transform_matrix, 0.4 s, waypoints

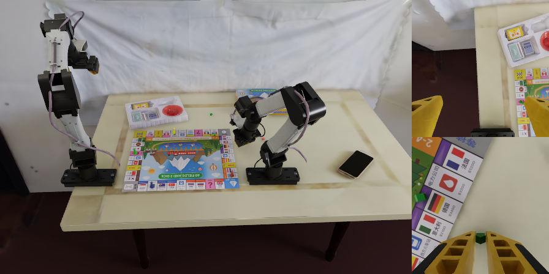R 189 -251 27, 33 16 -93, 46 -89 2, 10. L 270 389 329, 48 -1 -87, -3 -100 0, 94. Camera -917 -80 923, 79 -1 -61, -1 -100 0
right matrix: 0.822 0.461 0.335 0.189 0.433 -0.887 0.158 -0.251 0.370 0.016 -0.929 0.027; gripper: 0.010
left matrix: 0.874 -0.026 0.484 0.270 -0.022 -1.000 -0.015 0.389 0.485 0.002 -0.875 0.329; gripper: 0.094

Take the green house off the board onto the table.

right matrix: 0.831 0.469 0.300 0.180 0.439 -0.883 0.166 -0.254 0.343 -0.006 -0.939 0.017; gripper: 0.000
left matrix: 0.874 -0.027 0.485 0.270 -0.022 -1.000 -0.015 0.389 0.485 0.002 -0.874 0.329
